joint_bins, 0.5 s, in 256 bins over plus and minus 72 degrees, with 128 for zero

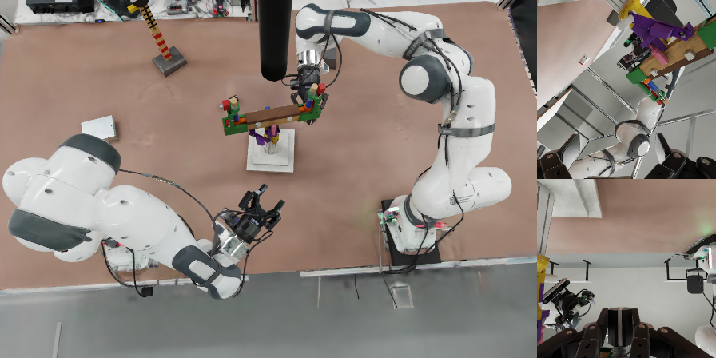R joints 8 49 28 -81 23 65 39, 323 -164 218, -97 3 -25, -2 -100 -3, 28. L joints -83 17 -30 -147 115 83 65, 51 -20 262, 74 -67 11, 42 58 70, 84. Camera -177 11 1164, 29 -1 -96, -6 -100 0

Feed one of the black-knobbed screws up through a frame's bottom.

133 127 131 127 120 125 124 1 128 128 128 128 128 128 128 255
